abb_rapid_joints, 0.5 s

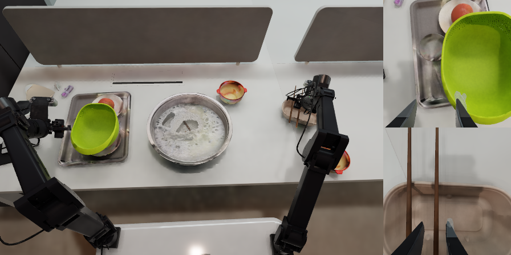R joints -17 139 127 -46 0 3, 573 -475 78, 48 -16 -86, -32 -95 0, 26. L joints 42 88 88 -62 23 37, 316 499 227, 57 0 -82, 1 -100 0, 43. Camera -97 24 915, 54 1 -84, 4 -100 2
T_ROB_R: MoveAbsJ [-17.0,138.8,127.3,-46.5,-0.3,2.5], vmax, fine, tool0;
T_ROB_R: g_MoveTo 25.7;
T_ROB_L: MoveAbsJ [42.0,87.6,87.7,-61.6,23.0,36.7], vmax, fine, tool0;
T_ROB_L: g_MoveTo 43.3;

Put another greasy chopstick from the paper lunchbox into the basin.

T_ROB_R: MoveAbsJ [-16.8,139.4,122.0,-40.8,0.3,3.1], vmax, fine, tool0;
T_ROB_R: g_MoveTo 13.1;
T_ROB_L: g_MoveTo 43.8;
